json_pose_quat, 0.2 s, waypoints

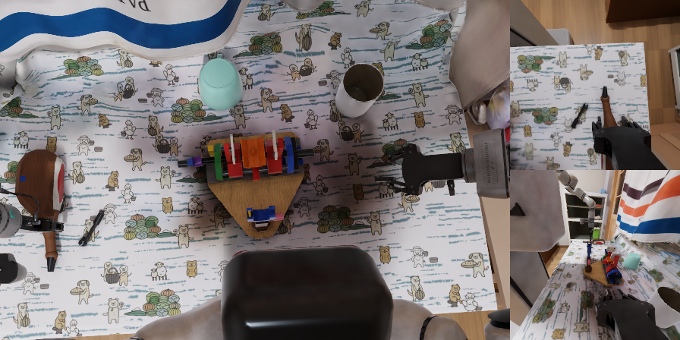R 257 -213 150, 9 82 -56, 100 -5 8, 21. L 209 442 45, 0 -1 -100, 5 100 0, 55. Camera 109 28 964, 20 -1 -98, -7 -100 0
{"right": {"position": [0.257, -0.213, 0.150], "rotation": [0.296, -0.628, -0.620, -0.365], "gripper": 0.021}, "left": {"position": [0.209, 0.442, 0.045], "rotation": [0.001, 0.025, 1.000, -0.002], "gripper": 0.055}}

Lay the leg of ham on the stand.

{"right": {"gripper": 0.020}, "left": {"position": [0.209, 0.441, 0.037], "rotation": [0.002, 0.026, 1.000, -0.003], "gripper": 0.056}}
